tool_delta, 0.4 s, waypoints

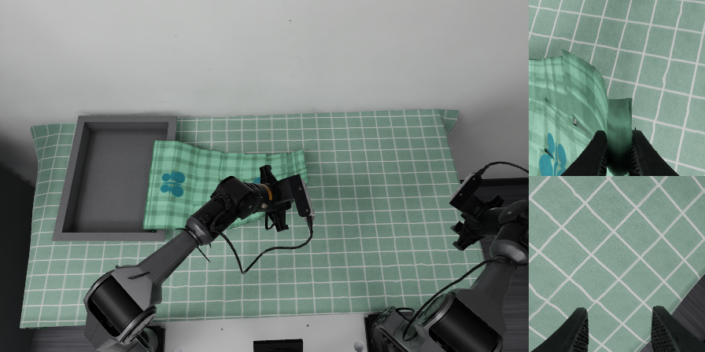R 467 876 238, 1 97 25, 67 -19 72, 35. L 54 834 286, 46 84 29, 27 18 -95, 11. Camera 1046, 0 93 38, 100 0 0

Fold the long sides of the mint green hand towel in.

R500500500500500500499 L528534544489491502489
